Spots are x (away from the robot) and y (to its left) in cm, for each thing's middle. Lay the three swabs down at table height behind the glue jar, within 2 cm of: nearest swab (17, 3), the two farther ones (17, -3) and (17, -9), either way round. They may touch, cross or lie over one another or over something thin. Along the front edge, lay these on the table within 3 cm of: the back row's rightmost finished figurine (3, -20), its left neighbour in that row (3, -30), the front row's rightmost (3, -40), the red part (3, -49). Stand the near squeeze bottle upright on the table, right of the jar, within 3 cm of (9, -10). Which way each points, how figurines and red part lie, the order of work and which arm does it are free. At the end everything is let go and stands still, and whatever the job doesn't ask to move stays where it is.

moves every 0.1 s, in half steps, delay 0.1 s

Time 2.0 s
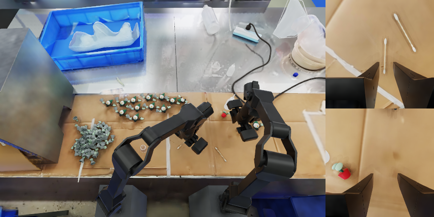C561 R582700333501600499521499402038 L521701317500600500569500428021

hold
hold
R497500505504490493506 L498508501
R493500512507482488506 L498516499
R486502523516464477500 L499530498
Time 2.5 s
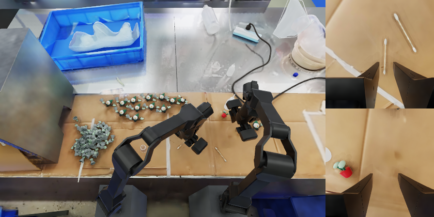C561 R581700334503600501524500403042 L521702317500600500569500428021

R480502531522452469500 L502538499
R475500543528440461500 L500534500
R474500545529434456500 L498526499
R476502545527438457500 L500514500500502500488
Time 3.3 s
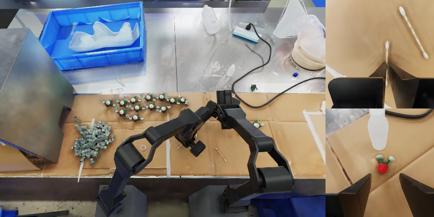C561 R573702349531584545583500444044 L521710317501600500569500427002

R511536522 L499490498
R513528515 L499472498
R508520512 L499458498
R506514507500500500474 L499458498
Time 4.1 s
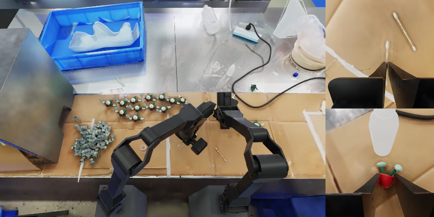C561 R575709354531582548585499447020 L521701317500600500569500427002

R498492494498500501490
R495472491498500501490
R492456488500500500490
R492454488
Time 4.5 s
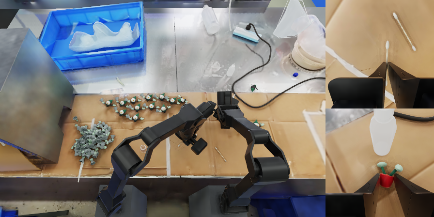C561 R574705353531583547585499447019 L521701317500600500569500427002

R495464489
R498480494
R501494498
hold
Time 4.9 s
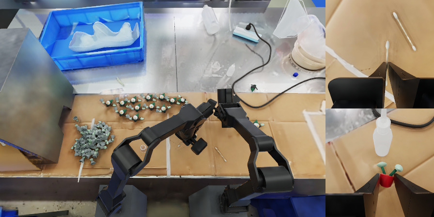C561 R573699352531582547585499447019 L521701317500600500569500427002

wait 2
R506502484 L490502507500492500499
R514504469500502500490 L477504513500484500499
R528510431498508501490 L447510526500468500499
R541510405498510501490 L425514536500454500499
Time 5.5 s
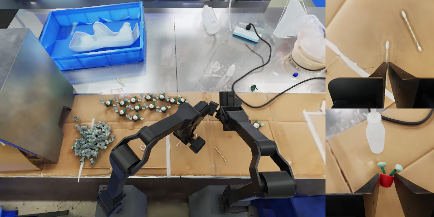C561 R575700347532582547584499445019 L518702319500600500574500433002

R551514381498514499490 L415520544500448500499
R554514372499514498490 L415524544499448498499
R557514367500514500490 L437526533498462501499
R556516365498514501490 L461526522500474500499
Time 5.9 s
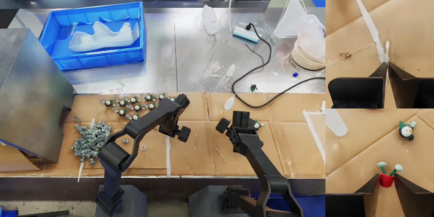C561 R586701323537582543578498437019 L502706327500600500592500462002

R550518373498514501490 L483520507500490500499
R547520382498512501490 L494514502
R535522415500508500490 L500508500
R523524443 L502508499
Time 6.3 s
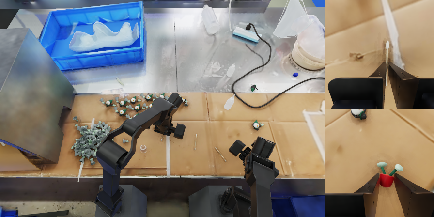C561 R596705299540583539572498431019 L499709328501600500595500469002

R509520474 L499508498498500501521
R504514493 L498504501500498500521
R500510500 L500502500501500502516
R500508500
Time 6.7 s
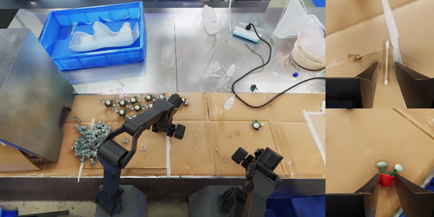C561 R598708294540582540572498430019 L499710328501600500595500469024

R499508498498502501517
R500502500500502500517
R499504498501502502512
hold
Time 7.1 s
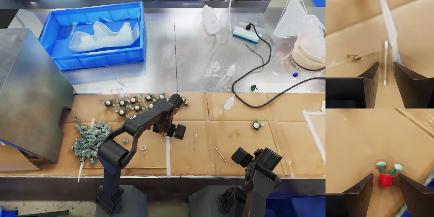C561 R598709294541583539571498430037 L499710328500600500595500469022

hold
hold
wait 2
R499494498 L499492498
R500486500 L498484499
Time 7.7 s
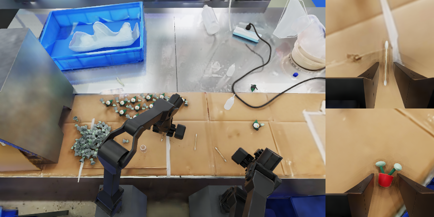C561 R598709293541583539571498429035 L499710328500600500595500469022

R504470499500502500500 L513470494499494498500
R512456497499504498500 L528460490499490496500
R532452487500514500500 L560464476498478494500
R553452480500524500500 L584472467498470494500
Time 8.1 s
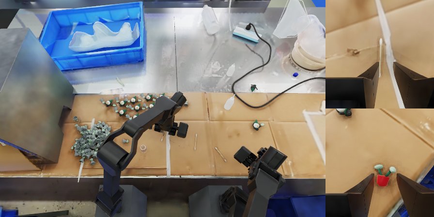C561 R600703293542583537569498427035 L503704327501600500597500474022

R568462476502532499518 L610482455498460492500
R573474472500534500518 L623490451498454492500
R556484477500528500508 L629494450497452490500
R537490485499518498500 L627494450497452490500
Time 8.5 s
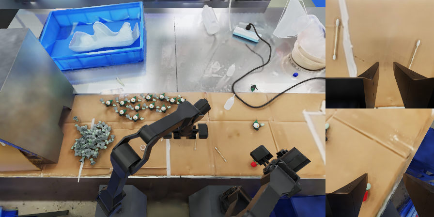C561 R612696288548583528552499415055 L525701318504600501600496503022

R519496492499508498500 L628494452497454490500
R508498498 L629494450497454490500
L614496454498456492500
L603496460498462494500
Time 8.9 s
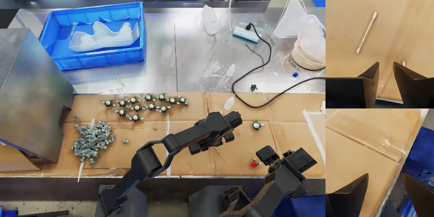C561 R616696286550583525547498412054 L551701309508600503593491535022

L571496473499474496500
L545498483499484496500
L519500494499492498500
L506500498
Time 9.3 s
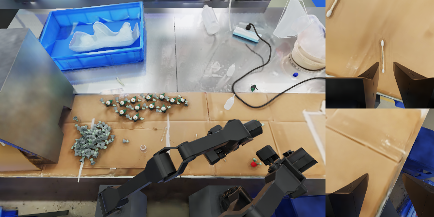C561 R616695287550583525547498412054 L564701304510599504586489550022

hold
hold
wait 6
L501508498499498502500
L501518496499496502500
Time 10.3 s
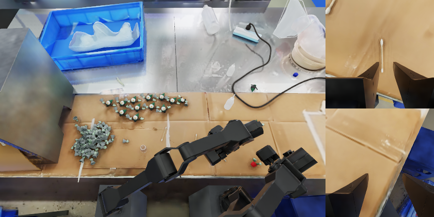C561 R616695287551583525547498412054 L564701304510599505585489551022

L499532496497496505500
L498544499496496507500
L499534498496498507500
L500526500497498505500
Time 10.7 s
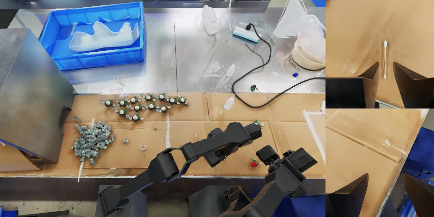C561 R616695287551583525547498412054 L564707303506600503585494553022

L502514499499500502487
L500510500499500502487
L500506500500500500490
hold
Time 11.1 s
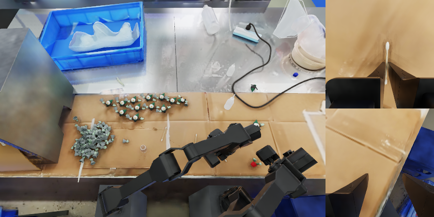C561 R616695287551583525547498412054 L564710303504600502585496553003

L501498498
L500488500
L499472498503500495500
L499460498504500493499
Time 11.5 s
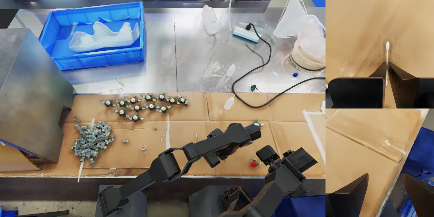C561 R616695287551583525547498412054 L564708303504600503585495553002

L500460500502500493499
L500466500500500494499
L500480500
L499494498
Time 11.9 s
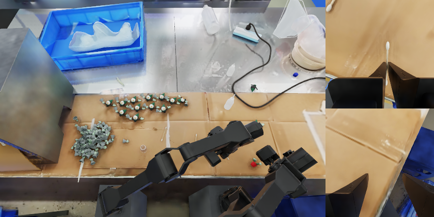C561 R616695287550583525547498412054 L564701304509599505584490553002

hold
hold
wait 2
L487502504
L471502508501502502499
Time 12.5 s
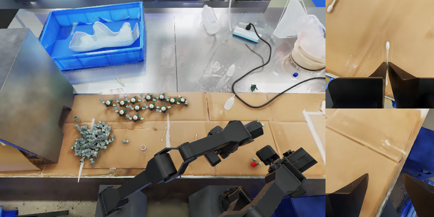C561 R616695287550583525547498412054 L564701303509599505584490553002

L435506519501504504499
L411506524501508504499
L386508531501510504499
L373508535501512504499
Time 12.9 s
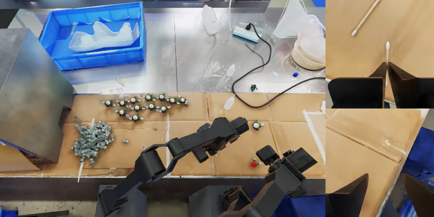C561 R616695287550583525547498412054 L550702307507600504586491550002

L366508535499512504499
L366508535499512504499
L366508535499510504499
L367508537501510504499
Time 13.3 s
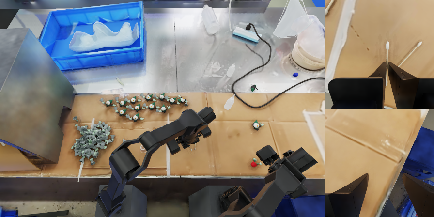C561 R616695287551583525547498412054 L523702314506600503590494543002

L368510534501512504499
L368510534501512504499
L368508534499512504499
L367508537499512504499
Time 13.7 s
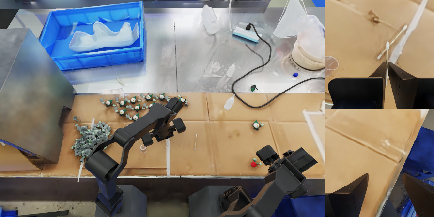C561 R616695287551583525547498412054 L496704321505600502593495536002

L378512533501510504499
L389514528501508504499
L423520521501506502499
L448520515501504502499
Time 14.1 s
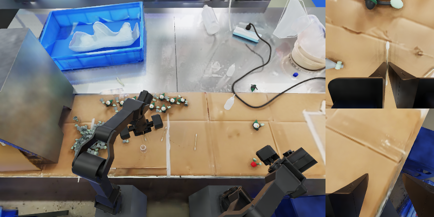C561 R616695287551583525547498412054 L474706328504600501595496530002

L480520504
L492514500
L500510500
L500508500
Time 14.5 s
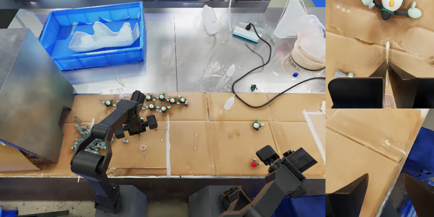C561 R616695287551583525547498412054 L469709329504600501596496528002

L500506500498500501521
L499504498498500501521
L500502500500500500516
hold
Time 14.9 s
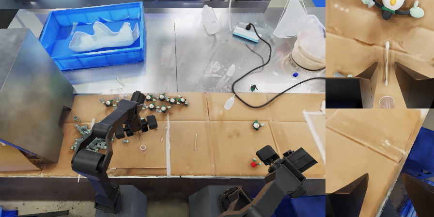C561 R616695287551583525547498412054 L469710329504600500596496528024

hold
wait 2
R492496515500494500500 L502490499
R484492530502488499500 L506482498
R465484566502476499500 L534474494500506500500
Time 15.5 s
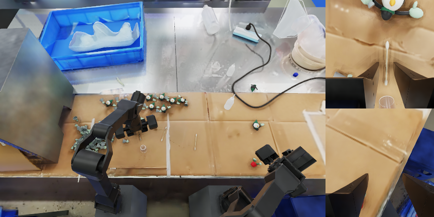C561 R615695288550582527550498413054 L470709329504600501596496528021

R450478594500464500500 L558468491500512500500
R438472616500456500500 L599472483500520500500
R434470623500452500500 L627480479501526502500
R430468631500450500500 L643490477501528502500
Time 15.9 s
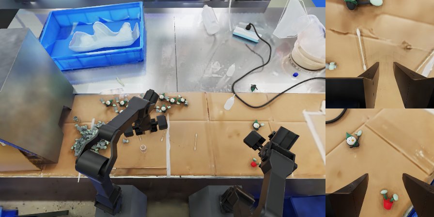C561 R605690308541582539571498429054 L484703326503600500598497518021

R432468630500450500500 L645490476501528502500
R429470629500450500500 L645492476501528502500
R431470628500450500500 L647490476501530502500
R435472619500454500500 L636492479501526502500
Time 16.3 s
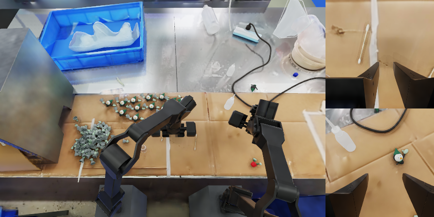C561 R591684334526582551590498457054 L513702322501600500600499497021

R441474611500456500500 L626492482501524502500
R456484577500468500500 L587496485501518502500
R471488550500480500500 L555498490500512500500
R490498522500492500500 L524500497
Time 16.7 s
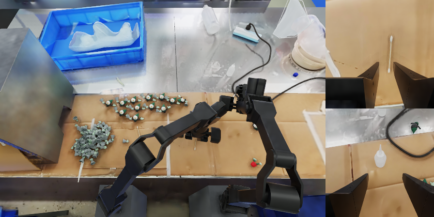C561 R580680353511582556599498483054 L535701318500600500598500482021

R496500507 L508500500
hold
hold
hold
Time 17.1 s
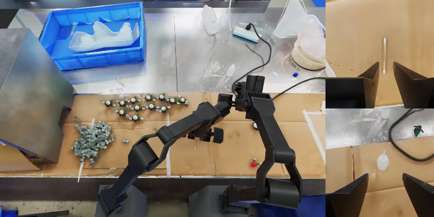C561 R579680355510582556599498485054 L536701318500600501598500481021

R502512506 L499508498
R501522512499500502500 L499518498
R506542527 L500532500
R507558538 L501540502
R506564542 L502534499
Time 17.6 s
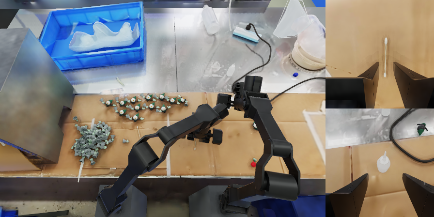C561 R580686359509583555599499485054 L536705318500600501598500481021

R505560540 L502524499
R506546534 L502514499500500500487
R503536526 L500510500500500500487
R503518516502500499475 L498504501500500500490
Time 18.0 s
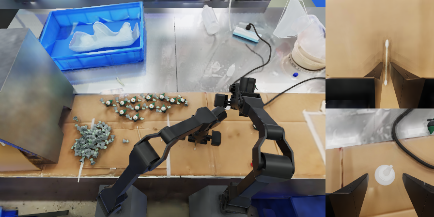C561 R581697366509583555599499485054 L536710318500600501598500481007

R500510508500502500475 L500504500
R499504504500502500479 L499494498
R501502502500500500488 L499488498
R500494500500498500489 L499474498
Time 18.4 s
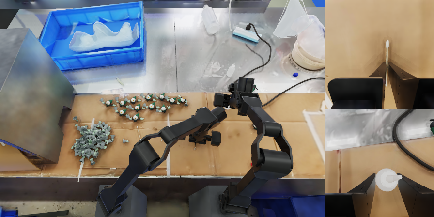C561 R581698368510582556599499484030 L536710318500600501598500481002

R499486498500500500490 L500458500
R500470500500500500490 L500458500
R500458500500500500490 L498466501
R500472500 L500482500
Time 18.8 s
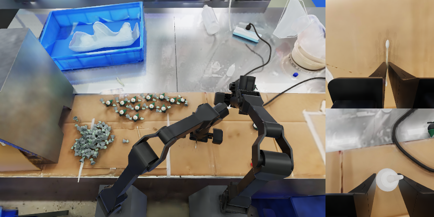C561 R581695367510583555599499485029 L536703318500600500598500481002

R500490500 L499492498
hold
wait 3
R488500493500496500490 L487502504
R475500484500490500490 L473502506
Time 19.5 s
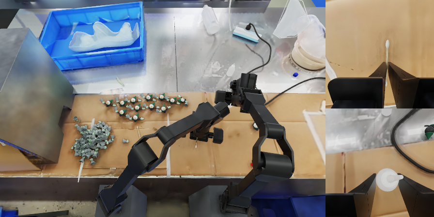C561 R581693367510583555599499485029 L536701318500600500598500481002

R446502464500476500490 L441506513
R422504448500468500490 L414510519501500502499
R401504433500458500490 L388512524
R392502423500454500490 L376512524501500502499
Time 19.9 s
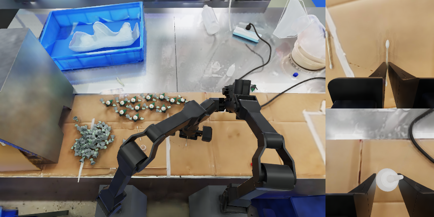C561 R569693359500583556600499502029 L522702321500600500598500481002

R387504420500452500490 L370514525
R387502420500452500490 L370514525501500502499
R387504420500452500490 L384514523
R387502420500452500490 L398516521
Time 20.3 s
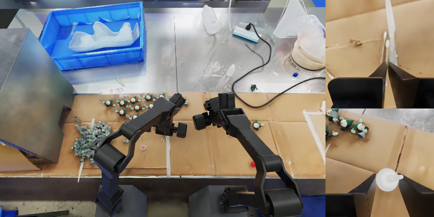C561 R547693343481583553594499535029 L497704326500600500598500482002

R387504420500452500490 L429522514501502502499
R387504420500452500490 L453522510
R387504420500452500490 L480516504
R389502420500452500490 L494514502
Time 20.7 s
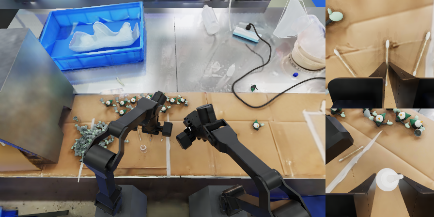C561 R523694328465583544577499564029 L484708328500600500598500481002

R397506426500456500490 L500510500
R408510433500460500490 L500508500
R434516453500472500490 L500506500500500500521
R456518469500482500490 L502504499498500501521
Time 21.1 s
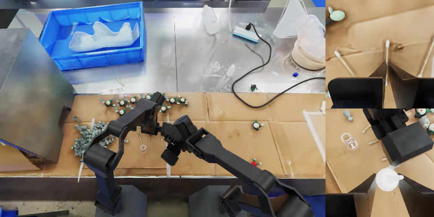C561 R504695313453583532555499583029 L484710329500600500598500481004

R482516489500492500490 L499502498498500501517
R493514496
R500510500
R500508500
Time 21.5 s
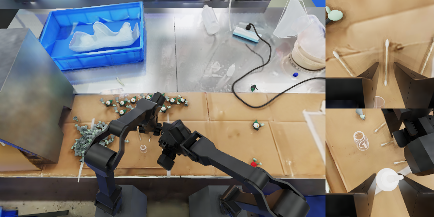C561 R500698311452583529550499586029 L484710328500600500598500481023

hold
R501504498
R501504498499500498527
R501504498499500498527
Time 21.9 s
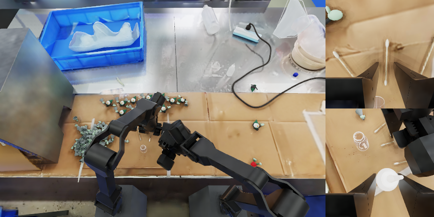C561 R500698311451582530550499587032 L484710328500600500598500481023

R502506499498500499519
hold
hold
hold
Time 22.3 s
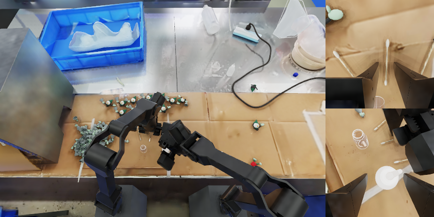C561 R500699311452583529550499586056 L484710328500600500598500481023

hold
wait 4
R507494496 L498490501
R512490492 L498484499
R528476483 L480466495
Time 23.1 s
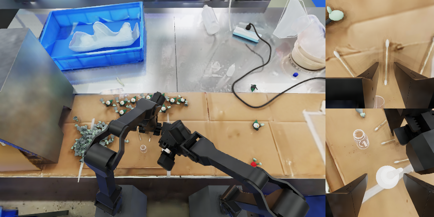C561 R501698310452583529550499587056 L484709329500600500598500481023

R541468476 L460452491
R549468496500492494500 L428442483501500502521
R551476516500486487500 L408438477501500502521
R534488561504470478494 L388436474501498502531
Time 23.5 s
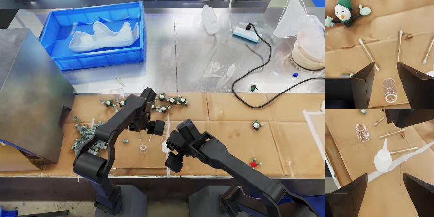C561 R509693309454584527547498588056 L474699326500600500598500481040

R519502594504460470494 L384436473501500502519
R493510619504452465495 L395444475501500502531
R474514624504450463500 L406450477499500502519
R459514631503450462500 L435464486500500500510
